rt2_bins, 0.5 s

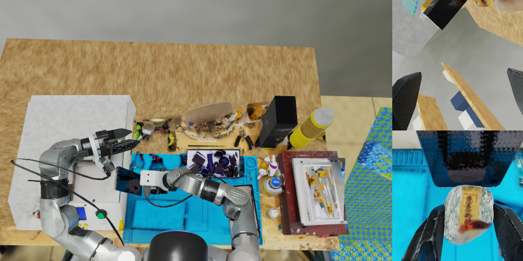R 243 138 25, -2 67 -74, 100 3 -1, 41. L 334 159 269, 36 -89 -28, 60 45 -66, 82. Camera 78 -22 1034, 34 1 -94, 3 -100 0

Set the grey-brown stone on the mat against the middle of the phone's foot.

0 129 131 125 128 128 128 255 128 128 128 128 128 128 0
